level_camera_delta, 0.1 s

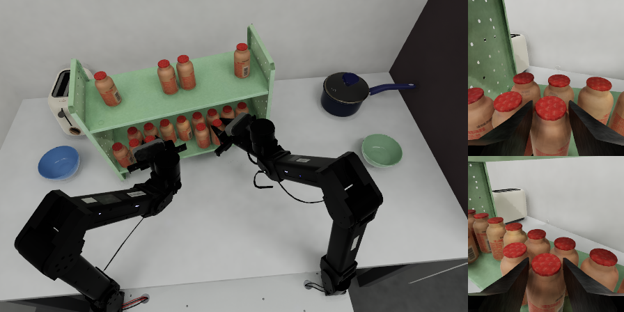R -63 684 560, -75 13 65, 66 1 75, 36. L -262 687 503, -45 14 88, 89 2 46, 36. Camera 843, -2 84 54, 100 2 0

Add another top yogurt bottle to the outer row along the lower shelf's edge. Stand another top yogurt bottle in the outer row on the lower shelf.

R497506504499501500487 L501502506500502500487
